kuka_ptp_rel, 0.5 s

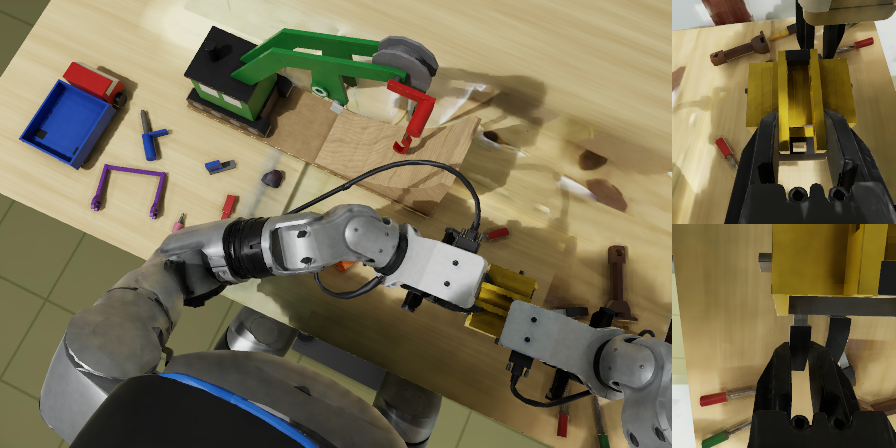R joints -17 -81 36 -14 10 11 61, 205 -227 71, 4 27 -96, 100 7 6, 12. L joints -35 16 -46 -16 -15 46 -35, 220 -129 118, 9 -89 -44, -99 -6 -8, 28. Camera 107 -5 712, 19 9 -98, 43 -90 0

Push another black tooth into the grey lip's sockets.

R: PTP_REL {A1 -1.23, A2 2.66, A3 0.96, A4 -0.44, A5 -0.79, A6 1.50, A7 0.32}
R: GRIP(0.0)
L: PTP_REL {A1 -0.04, A2 0.05, A3 -0.01, A4 0.14, A5 -0.02, A6 -0.19, A7 -0.14}
L: GRIP(17.2)
